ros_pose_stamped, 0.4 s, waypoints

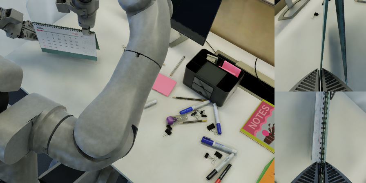R 511 188 215, 20 24 -95, 88 39 28, 9. L 488 410 93, 49 -52 -70, -87 -37 -34, 3. Camera -159 -395 1074, 50 27 -82, 48 -88 1
right_pose: {position: {x: 0.5113, y: 0.1880, z: 0.2154}, orientation: {x: 0.530, y: 0.833, z: 0.158, w: 0.020}}
right_gripper: {position: 0.0088}
left_pose: {position: {x: 0.4884, y: 0.4101, z: 0.0934}, orientation: {x: 0.732, y: -0.559, z: 0.384, w: 0.063}}
left_gripper: {position: 0.0032}

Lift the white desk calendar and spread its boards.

right_pose: {position: {x: 0.5586, y: 0.2032, z: 0.2305}, orientation: {x: 0.442, y: 0.870, z: 0.218, w: 0.029}}
right_gripper: {position: 0.0054}
left_pose: {position: {x: 0.4984, y: 0.4146, z: 0.0948}, orientation: {x: 0.765, y: -0.505, z: 0.399, w: -0.012}}
left_gripper: {position: 0.0000}
